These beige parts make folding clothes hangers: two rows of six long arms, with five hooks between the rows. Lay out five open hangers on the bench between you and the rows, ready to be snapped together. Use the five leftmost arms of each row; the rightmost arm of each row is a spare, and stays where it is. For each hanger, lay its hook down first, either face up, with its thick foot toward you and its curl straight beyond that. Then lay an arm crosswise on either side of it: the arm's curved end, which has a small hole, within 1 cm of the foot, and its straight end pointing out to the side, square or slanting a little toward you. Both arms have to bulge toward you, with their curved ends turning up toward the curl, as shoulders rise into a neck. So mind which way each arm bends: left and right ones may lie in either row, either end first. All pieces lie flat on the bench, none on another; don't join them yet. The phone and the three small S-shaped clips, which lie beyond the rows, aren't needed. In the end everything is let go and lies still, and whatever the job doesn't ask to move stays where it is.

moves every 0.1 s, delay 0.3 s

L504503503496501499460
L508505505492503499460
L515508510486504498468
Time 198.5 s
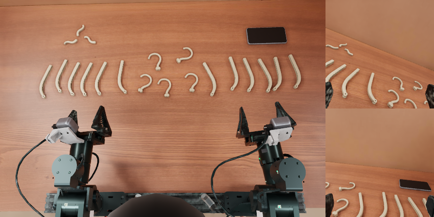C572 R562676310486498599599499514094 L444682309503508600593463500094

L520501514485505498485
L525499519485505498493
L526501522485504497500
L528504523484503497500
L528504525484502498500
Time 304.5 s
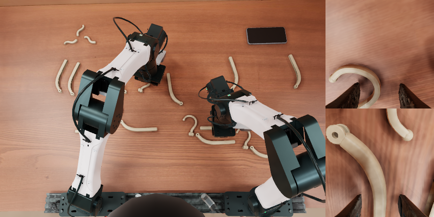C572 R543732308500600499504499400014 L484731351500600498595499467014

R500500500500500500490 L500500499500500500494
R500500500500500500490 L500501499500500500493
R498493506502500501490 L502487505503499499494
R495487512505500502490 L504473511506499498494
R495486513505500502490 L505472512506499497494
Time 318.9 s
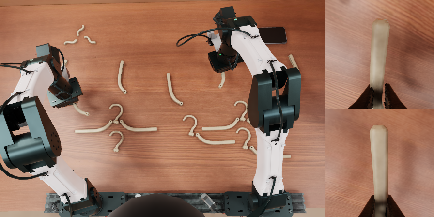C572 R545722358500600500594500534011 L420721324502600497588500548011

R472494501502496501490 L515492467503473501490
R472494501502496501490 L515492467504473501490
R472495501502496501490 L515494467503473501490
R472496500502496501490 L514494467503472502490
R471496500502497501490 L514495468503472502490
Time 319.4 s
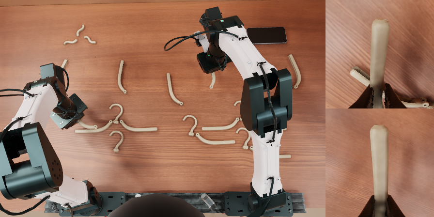C572 R536720357500600502591499541011 L426720308503600497567500574011

R471497500501497501490 L513496467503472502490
R472498500501496501490 L513498467503472501490
R474501501501496501490 L512501469502473501490
R475502500501496501490 L512504470502473501490
R478506499501496500490 L510507473501473501490
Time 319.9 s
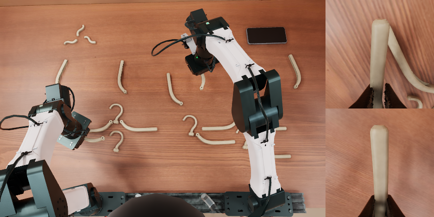C572 R526720355500600502589499546011 L432720294503600500540499592011

R481509497500496500490 L509509476500473501490
R486506498 L506507485500479501490
R489507499501498500490 L504507489500481501490
R490509500501497501490 L503508490501482501490
R491508499 L502506494501487501490
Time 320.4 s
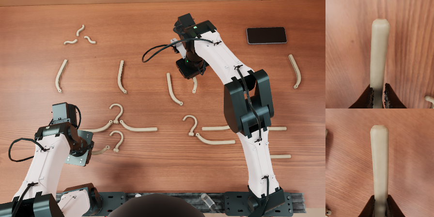C572 R520724353501600500586500551011 L436723283504600499511500599011

R493509496 L502504496501490501490
R494509496 L501503499502493501490
R494508496 L501503498501495501490
R494506496 L501502498501497502490
R493504497
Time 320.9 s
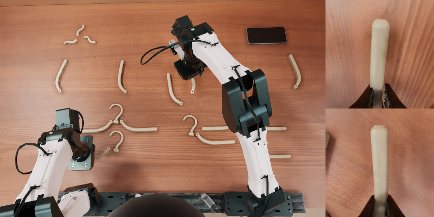C572 R519726354500600501586500551011 L437726281504600499496501600011

R493503498
R493503498
R493503498
R494506498 L499503500
R496508499 L499505500
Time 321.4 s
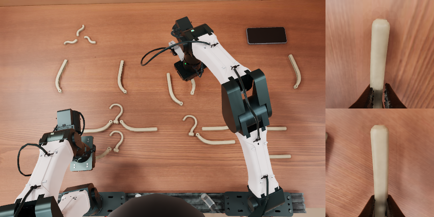C572 R519726353500600501586500552011 L437726280504600499494501600011

R498509499 L499507499
R499510498 L499508498
R498510498 L500509498
R498507498 L500507496
R498505498 L500505496
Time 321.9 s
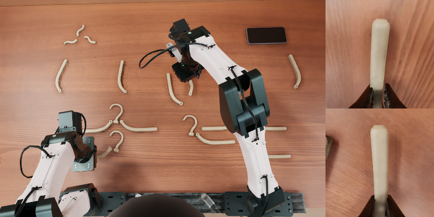C572 R518729353500600501585499553011 L438728281503600502493498600011

R498504498 L499504497
R498503499 L499504498
R499502498 L499503497
R499502499 L499502497
L499502498
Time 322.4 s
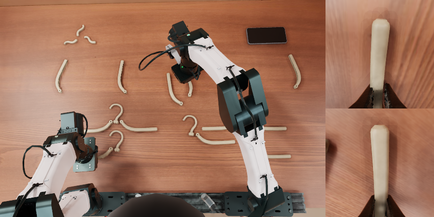C572 R517731353500600501585500553011 L438730281504600502493498600011

L499502498
L499501498
L499501498
L499500499
hold
hold
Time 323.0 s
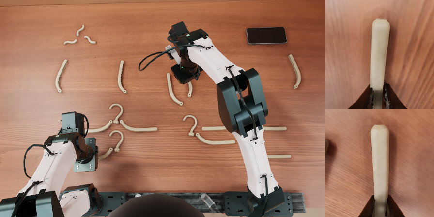C572 R517731353500600501585500553011 L438730280503600501493500600011

hold
R500500499499500499529 L500500500500500499530
R500500500499500499529 L500500500500500499530
R500499500500500500520 L500500500500500499519
R499497502
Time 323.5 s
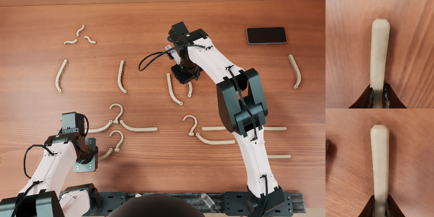C572 R517732353500600501584500553018 L438730280503600500493500600020

R500497501
R500497501
R497483507503502501500 L500492507503502500500
R495470512506503503500 L498485512505503501500
R494469514507503504500 L498484514506503501500
R494469509506507503500 L497478517507509501500
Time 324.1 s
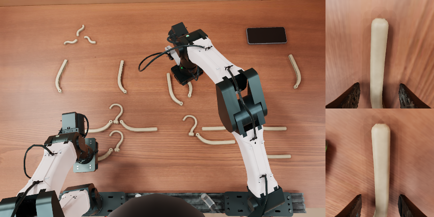C572 R517732352501600500585500553038 L438731280503600500494500600039

R494465505505511503500 L498474514506514501500
R485464500505515504500 L495472518506520501500
R475464495506518504500 L492472523506523501500
R468472488505519504500 L488477529505524501500
R465479484504519503500 L486483533504524501500
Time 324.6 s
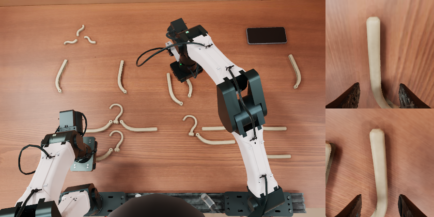C572 R516727353500600500589500545038 L437724281502600501505499600039

R475482488504516503500 L489489527503519500500
R483490490502516502500 L487491531503520500500
R489498490501516501500 L483492538503522500500
R494501492500513500500 L480492545504525501500
R496503494500510500500 L479493546505527501500
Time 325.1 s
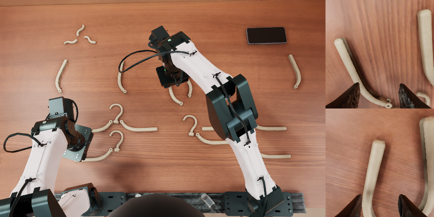C572 R503726346500600500596500528038 L433720289503600501530498595039

R498501497501506500500 L479493546505527501500
R501501499501504500500 L479493546505527501500
R502500499 L479493547505527502500
R502499500 L478493548505527502500
R501498500 L478494547505527502500
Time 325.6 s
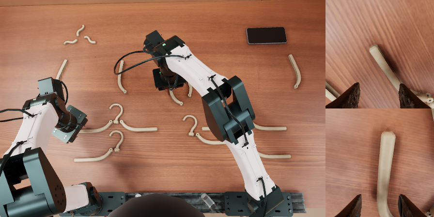C572 R501728344501600499599499517038 L425720305503600501557497582039

R501498500 L478494546505527502500
R501501501 L479494545505527501500
R501505501 L479494545504527501500
R501506501 L479494544504527501500
R501506500 L479494545504527502500
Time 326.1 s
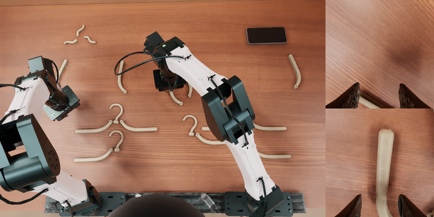C572 R502729343501600499599499516038 L416719323502600504580496560039

R501504501 L479494545504526502500
R501503501 L479495544504526502500
R501502501 L479496543504526502500
R501502500 L479497542504526502500
R501502500 L481500540504527502500
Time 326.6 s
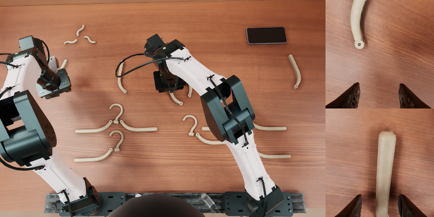C572 R502731343500600500599500516038 L408719340502600505595497532039

R502501500 L483502538504527502500
R502501500 L486506531503526501500
L488509526503526501500
L492506517503519501500
L494506513502517500500
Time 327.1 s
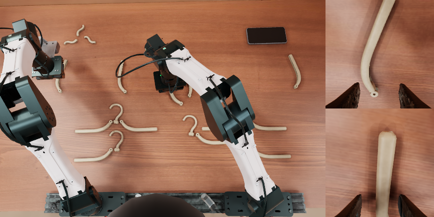C572 R502732343501600500599499516038 L401721354501600506600499500039

L495506512502516500500
L496507510502514500500
L498508506501510499500
L499503505501506499500
L499500505502503499500
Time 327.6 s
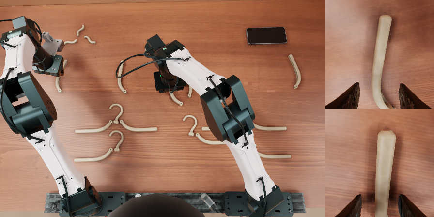C572 R502732343501600500599499516038 L399725357501600505598500478039

L499498506502502499500
L499498506
L499498506
L498498507
L499502505
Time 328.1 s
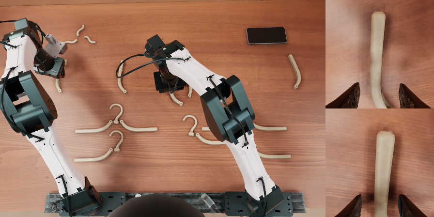C572 R502732343501600500599499516038 L399727357502600504596500473039

L499506503
L500509500
L500510500
L501511499
L502512496
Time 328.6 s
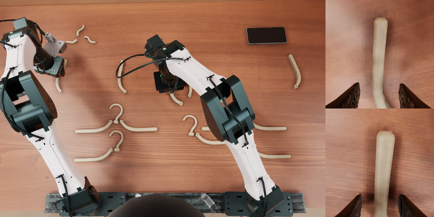C572 R502732343501600500599499516038 L399727359502600506596500472039

L502513495
L503511494
L503510494
L503509494
L503509494
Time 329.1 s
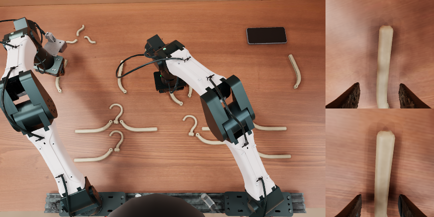C572 R502732343501600500599499516038 L398728360502600508596501472039

L503509494
L502507495
L501504497
L501502498
L500501499
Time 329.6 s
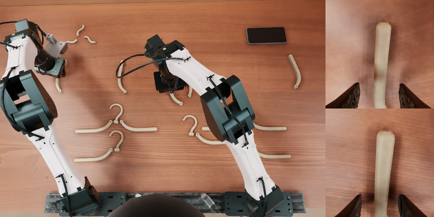C572 R502732343501600500599499516038 L399730359502600506596499472039

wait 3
L500499500
hold
R499500501500500500462 L500498500501500500461
R500500500500500500462 L500498500501500500461
R499500501500500500486 L501499499500500500487
